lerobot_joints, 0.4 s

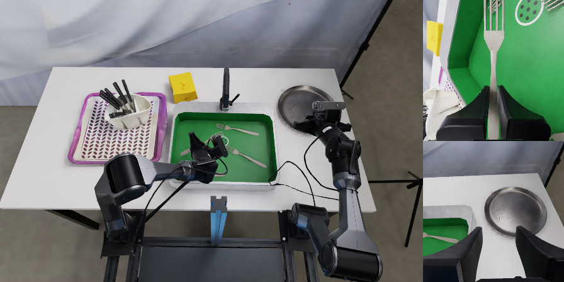R joints -4 52 -42 9 33 -11, 283 -338 266, 80 -7 -60, -8 -100 1, 39. L joints -70 106 -56 60 54 -42, 273 46 95, 71 15 -69, -62 -34 -71, 10. Camera -170 3 974, 47 -1 -88, -2 -100 0
{"right_j1.pos": -4.0, "right_j2.pos": 52.2, "right_j3.pos": -41.7, "right_j4.pos": 8.9, "right_j5.pos": 32.7, "right_j6.pos": -11.1, "right_grip.pos": 39, "left_j1.pos": -69.8, "left_j2.pos": 105.8, "left_j3.pos": -56.2, "left_j4.pos": 59.8, "left_j5.pos": 53.9, "left_j6.pos": -41.6, "left_grip.pos": 10}

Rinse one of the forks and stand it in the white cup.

{"right_j1.pos": -4.0, "right_j2.pos": 52.2, "right_j3.pos": -41.7, "right_j4.pos": 8.9, "right_j5.pos": 32.7, "right_j6.pos": -11.1, "right_grip.pos": 40, "left_j1.pos": -69.0, "left_j2.pos": 113.1, "left_j3.pos": -67.7, "left_j4.pos": 56.7, "left_j5.pos": 56.3, "left_j6.pos": -35.5, "left_grip.pos": 0}
